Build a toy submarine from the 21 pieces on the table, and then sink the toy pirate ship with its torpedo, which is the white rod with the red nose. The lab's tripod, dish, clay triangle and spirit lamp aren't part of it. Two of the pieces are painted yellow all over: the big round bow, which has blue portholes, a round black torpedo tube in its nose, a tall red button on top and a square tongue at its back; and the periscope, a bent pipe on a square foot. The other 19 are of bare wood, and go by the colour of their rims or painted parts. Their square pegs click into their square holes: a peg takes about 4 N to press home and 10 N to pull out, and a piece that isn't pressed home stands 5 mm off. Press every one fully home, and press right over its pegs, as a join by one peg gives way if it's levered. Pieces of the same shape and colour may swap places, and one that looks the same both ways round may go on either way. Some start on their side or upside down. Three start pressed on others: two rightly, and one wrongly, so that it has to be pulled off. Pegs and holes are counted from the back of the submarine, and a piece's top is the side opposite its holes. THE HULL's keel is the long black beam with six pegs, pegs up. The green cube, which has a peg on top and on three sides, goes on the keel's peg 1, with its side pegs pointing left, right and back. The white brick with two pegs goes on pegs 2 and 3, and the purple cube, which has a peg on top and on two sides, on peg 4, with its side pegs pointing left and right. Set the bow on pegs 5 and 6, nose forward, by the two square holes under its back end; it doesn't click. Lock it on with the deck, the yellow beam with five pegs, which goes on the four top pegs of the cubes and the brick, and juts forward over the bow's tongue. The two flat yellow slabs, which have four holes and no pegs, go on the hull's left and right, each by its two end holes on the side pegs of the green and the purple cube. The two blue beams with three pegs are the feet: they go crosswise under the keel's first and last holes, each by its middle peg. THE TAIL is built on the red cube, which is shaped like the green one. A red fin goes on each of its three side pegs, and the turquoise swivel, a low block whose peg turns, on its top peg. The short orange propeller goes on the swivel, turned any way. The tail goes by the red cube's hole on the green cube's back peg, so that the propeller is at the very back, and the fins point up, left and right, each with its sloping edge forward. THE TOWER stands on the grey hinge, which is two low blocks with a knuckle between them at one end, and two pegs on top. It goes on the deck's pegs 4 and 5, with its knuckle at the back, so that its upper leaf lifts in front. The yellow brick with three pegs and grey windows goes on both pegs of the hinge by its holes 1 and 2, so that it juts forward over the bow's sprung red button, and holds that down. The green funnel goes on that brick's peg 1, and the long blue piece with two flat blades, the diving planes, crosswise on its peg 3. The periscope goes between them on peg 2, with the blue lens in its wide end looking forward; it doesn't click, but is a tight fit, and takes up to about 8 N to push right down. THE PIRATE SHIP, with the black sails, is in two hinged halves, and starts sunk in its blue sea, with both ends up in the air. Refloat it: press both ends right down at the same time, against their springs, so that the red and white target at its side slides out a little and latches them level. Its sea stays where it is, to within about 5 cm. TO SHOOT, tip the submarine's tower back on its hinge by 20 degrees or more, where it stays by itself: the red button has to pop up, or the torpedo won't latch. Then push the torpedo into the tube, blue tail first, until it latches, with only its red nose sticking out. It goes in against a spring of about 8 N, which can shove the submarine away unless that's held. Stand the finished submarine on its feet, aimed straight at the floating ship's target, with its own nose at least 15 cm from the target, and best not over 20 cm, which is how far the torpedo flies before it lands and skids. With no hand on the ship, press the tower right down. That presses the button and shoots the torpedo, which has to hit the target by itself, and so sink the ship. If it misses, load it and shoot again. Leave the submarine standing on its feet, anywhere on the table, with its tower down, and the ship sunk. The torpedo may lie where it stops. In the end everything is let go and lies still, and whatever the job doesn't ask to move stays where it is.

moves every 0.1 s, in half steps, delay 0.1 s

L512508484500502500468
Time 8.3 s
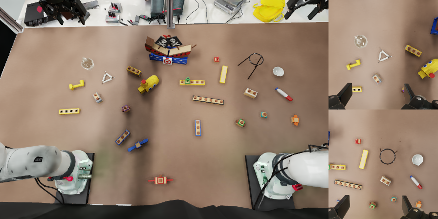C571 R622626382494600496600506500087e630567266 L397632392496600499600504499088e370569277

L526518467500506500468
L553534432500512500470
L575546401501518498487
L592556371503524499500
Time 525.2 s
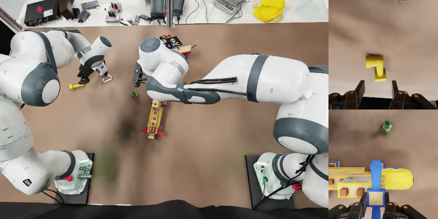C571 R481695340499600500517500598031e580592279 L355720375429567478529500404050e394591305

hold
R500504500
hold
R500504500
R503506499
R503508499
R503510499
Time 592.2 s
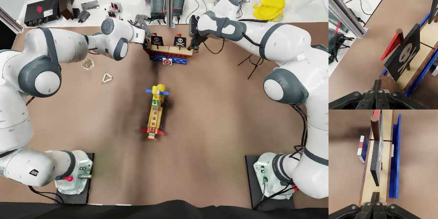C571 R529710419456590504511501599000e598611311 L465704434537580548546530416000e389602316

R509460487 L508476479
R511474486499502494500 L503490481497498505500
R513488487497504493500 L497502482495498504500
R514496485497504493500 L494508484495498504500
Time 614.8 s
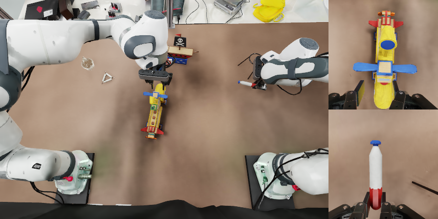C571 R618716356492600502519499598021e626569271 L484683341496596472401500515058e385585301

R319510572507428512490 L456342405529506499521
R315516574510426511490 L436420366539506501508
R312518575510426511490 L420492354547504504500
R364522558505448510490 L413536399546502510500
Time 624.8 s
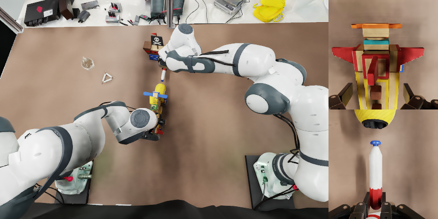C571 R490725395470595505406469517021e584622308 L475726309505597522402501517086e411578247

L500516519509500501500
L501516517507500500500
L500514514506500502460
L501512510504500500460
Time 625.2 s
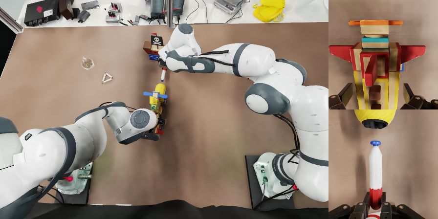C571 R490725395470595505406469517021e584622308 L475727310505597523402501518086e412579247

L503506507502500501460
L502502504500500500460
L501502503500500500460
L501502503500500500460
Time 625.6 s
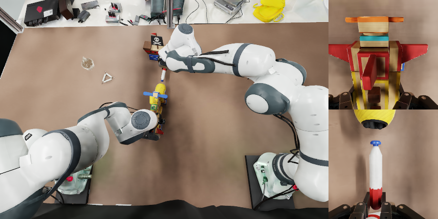C571 R490725396470595505406469517021e584622308 L475728311504597525402500518064e414580246

L501502503500500500460
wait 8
Re500500500
Re500500500
Re500500500
Re500500500
hold
hold
hold
hold
R500498493
R500498486
R500496478
R502494475
R502492475
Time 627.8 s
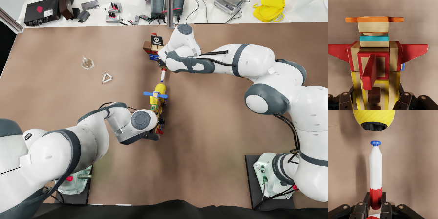C571 R489726394470595505406469516021e584622308 L475728311504597525402500518064e414580246

R505490477
R505490477
R506490480
R506492480
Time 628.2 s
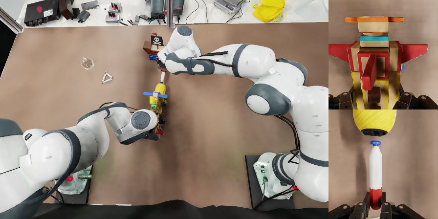C571 R489725392470595505406470515021e584620307 L475728311504597525402500518064e414580246

R504492479
R504492479
R502492478
R502492478
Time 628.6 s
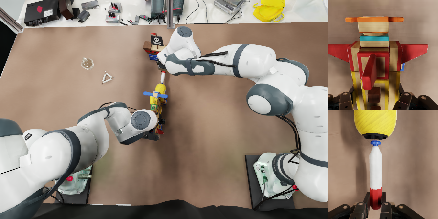C571 R489725391470595505406470515021e584619306 L475728311504597525402500518064e414580246

R502492478
R504492479
R504492479
R502492478
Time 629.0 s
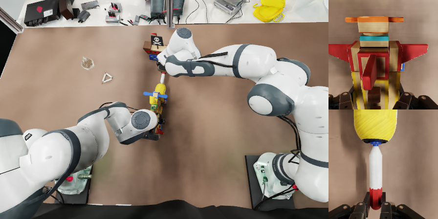C571 R488726389470595505406470515021e584618306 L475728311504597525402500518064e414580246

R502492475
R502490475
R501490472
R503490473
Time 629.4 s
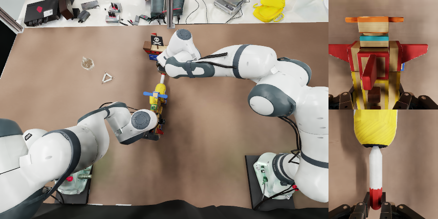C571 R488726387470595505406470515021e583617305 L475728311504597525402500518064e414580246

R503490473
R502492478
R504492483
R504492486
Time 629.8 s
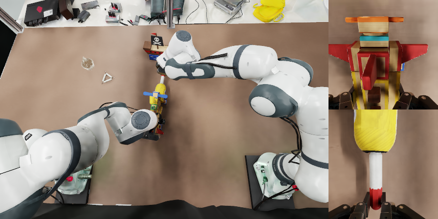C571 R488726385470595505406470515021e583615304 L475728311504597525402500518064e414580246

R505492489
R505492489
R505492489
R504492490
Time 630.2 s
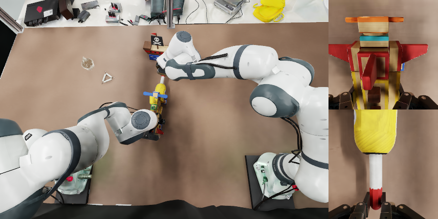C571 R488725385470595506406470516021e583615304 L475728311504597525402500518064e414580246

R502494494
hold
hold
R498504503
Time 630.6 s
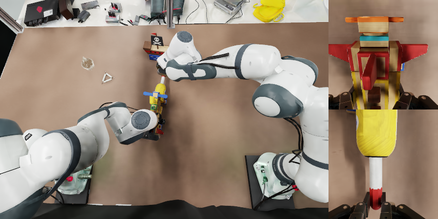C571 R488724383470595506406470517021e584612303 L475728311504597525402500518064e414580246

R498504503
R498504503
R498504503
R498504503
R498504503
R498504503
R498504503
R496504502
R496502502
R496502502
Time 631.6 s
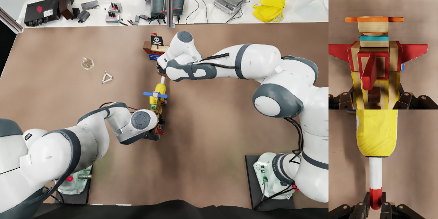C571 R488724383470595505406469517021e584612303 L475728311504597525402500518064e414580246

R496500502
R497500505
R497498505
R498498503
hold
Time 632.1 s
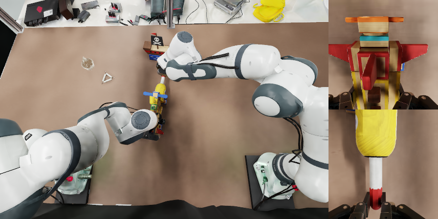C571 R488724384470595506406469517021e584613303 L475728311504597525402500518064e414580246

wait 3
R500502493
R498502485
R498502477
R498502473
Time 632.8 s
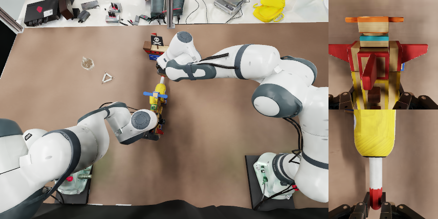C571 R487724383469595505406469517021e584613304 L475728311504597525402500518064e414580246

R501502469 L501500506
R502500468 L501500510
R502500463 L501498513
R503498459 L502498515503498499490
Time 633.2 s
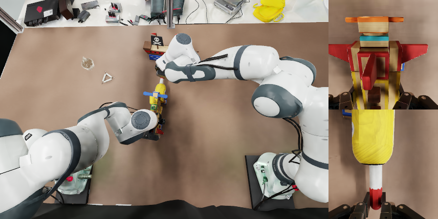C571 R486725381469595505406469516021e584613303 L475728311504597525402500518064e414580246

R502498456 L501498520
R502498452499502497490 L502496523
R502500449 L503496525
R501500439496502495490 L502496530
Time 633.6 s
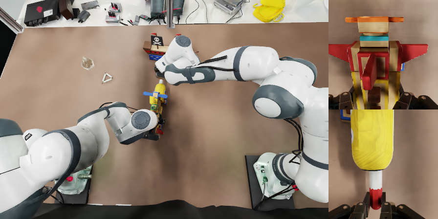C571 R485725379468595506407468515021e583612302 L475728311504597525402500518064e414580246

R498502430494502494490 L503494533
R496502421494500494490 L503494535
R493502417494500494490 L503492540
R492504416494500494490 L504492543506498499490
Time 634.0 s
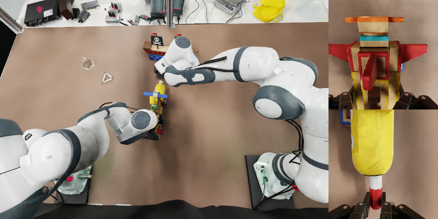C571 R484725377468595505407468515021e583611302 L475728311505597525402500518064e414580246

R495504426494500494490 L504492543
R495504426493502496490 L504492543
R494504420492500495490 L504492543
R492506416492500495490 L504492543
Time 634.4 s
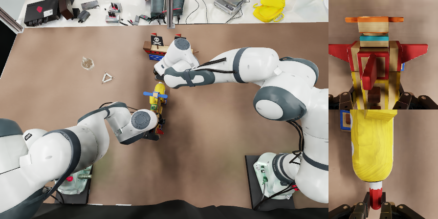C571 R484725375468595505406468515021e583610301 L475728311505597525402500518064e414580246

R490506411492500495490 L504492543
R489506405490500494490 L504492543
R488506400490500494490 L504492543
R486506399490500494490 L504492543
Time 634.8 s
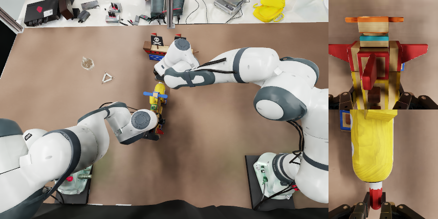C571 R484725375468595506407468515021e583610301 L475728311505597525402500518064e414580246

R486508399490500494490 L504492543
R486508399488500492490 L504492543
R486508399488500492490 L504492543
R487508401488498492490 L504492543
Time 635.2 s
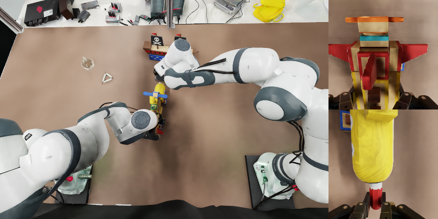C571 R484725375468595506407468515021e583610300 L475728311505597525402500518064e414580246

R487508401488498492490 L504492543
R487508401488498492490 L504492543
R487508401488498492490 L504492543
R487508401488498492490 L504492543
R487508401488498492490 L504492543
R487508401488498492490 L504492543
R484508395488498492490 L504492543
R483508389487498494490 L504492543
R482508384487498494490 L504492543
R482508384487498494490 L504492543
R482508384485500493490 L504492543
R482510387483502494490 L504492543
R482508387487504494490 L504492543
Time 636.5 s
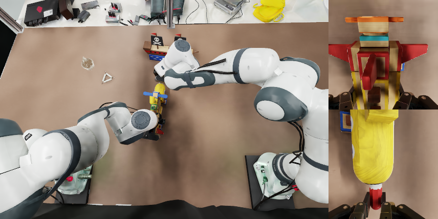C571 R484725374468595507407467515021e583609300 L475728311505597525402500518064e414580246

R482508387491504492490 L504492545
R481506388493500493490 L504492545
R479506392495494492490 L504492545
R477504395493490493490 L503492547506498499490
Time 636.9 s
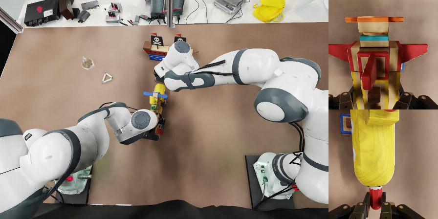C571 R484725373469595507407468516021e582608299 L475728311505597525402500518064e414580246

R481504407490488494490 L505492548506498499490
R484506407484492495490 L505492548506498499490
R484508407482492495490 L504492550506498499490
R484508407482494495490 L504492550506498499490
R484506407483498496490 L505490551506498499490
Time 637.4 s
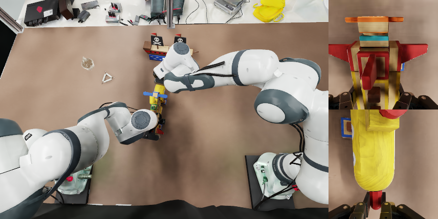C571 R483725372469595508406468515021e582608299 L475728311504597525402500518064e414580246

R484508407484496495490 L504490553506498499490
R484508407484496495490 L504490553506498499490
R484508407484496495490 L504490553506498499490
R484508407484496495490 L504490553506498499490
R484508407484496495490 L504490553506498499490
R484508407484496495490 L504490553506498499490
R484508407484496495490 L504490553506498499490
R484508407484496495490 L504490553506498499490
R484508407484496495490 L504490553506498499490
R484508407484496495490 L504490553506498499490
R487506423488498497490 L503492544
R489504439490498496490 L503494535
R491504451492498497490 L503496528503498499490
R493504462494498498490 L502496523
R495502471 L501498517
R495502471 L501498517
R495502475496498500490 L500498514503500499490
R494502480 L500498512
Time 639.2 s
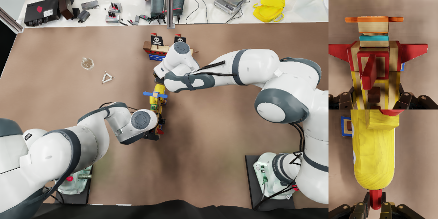C571 R484725372469595507406468515021e582608299 L475728311504597525402500518064e414580246

R495502485498498499490 L500498507500500500490
R496500491 L500500504
R498500496 L499500502
R498500499500500500490
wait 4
R498500499500500500517 L499500502500500500518
R498500499500500500517 L499500502500500500518
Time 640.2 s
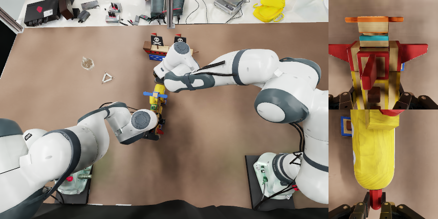C571 R484725372469595507406468515021e582608299 L475728311504597525402500518064e414580246

R498500499500500500517 L499500502500500500518
R501500498500500500510 L500500500500500500512
hold
R506502502
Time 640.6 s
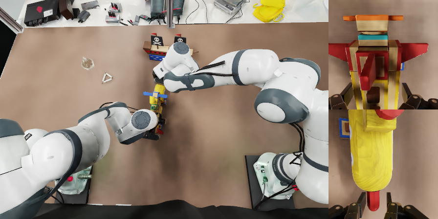C571 R483725372468595507407468515038e582608299 L475729312504597526402500518082e414580246

R505502503
R504502500
R504500500
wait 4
R503478507 L498474492
R505456515 L497452486
R523416520499502497500 L495404475
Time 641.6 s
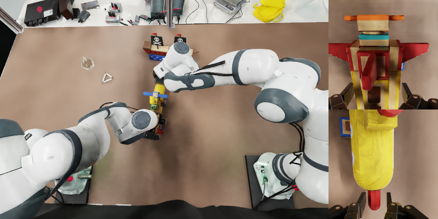C571 R483725372469595507407468515038e582608299 L475729311504597526402500518082e414580246

R545380519498504496500 L489374462
R544396509496504495500 L481392455493498500500
R585396486493514493500 L478406446489500498500
R572436473492512495500 L467434448487500501500
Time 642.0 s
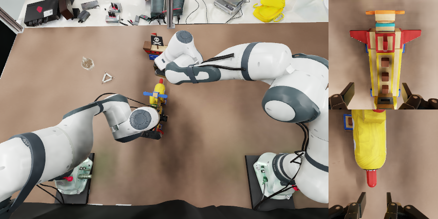C571 R485714377468595509407467516038e585603298 L479712312505595530402500518082e403574242

R558466466492510495500 L463458457490498505500
R583456456490516494500 L463464457488498507500
R566466459489514495500 L470452455491500506500
R555470466490512496500 L475460465495500504500e458494447
